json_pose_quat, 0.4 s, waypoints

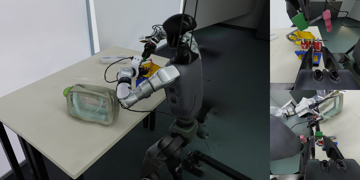R 256 -68 226, -14 88 -45, 91 -7 -42, 20. L 223 -29 172, -8 -95 -31, -100 9 -1, 19. Camera -434 949 760, 51 -69 -52, -80 -60 0
{"right": {"position": [0.256, -0.068, 0.226], "rotation": [0.468, -0.692, -0.498, -0.233], "gripper": 0.020}, "left": {"position": [0.223, -0.029, 0.172], "rotation": [0.430, 0.543, -0.600, 0.400], "gripper": 0.019}}

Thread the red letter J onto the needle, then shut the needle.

{"right": {"position": [0.252, -0.067, 0.225], "rotation": [0.438, -0.682, -0.522, -0.266], "gripper": 0.008}, "left": {"position": [0.224, -0.028, 0.173], "rotation": [0.438, 0.534, -0.600, 0.403], "gripper": 0.007}}
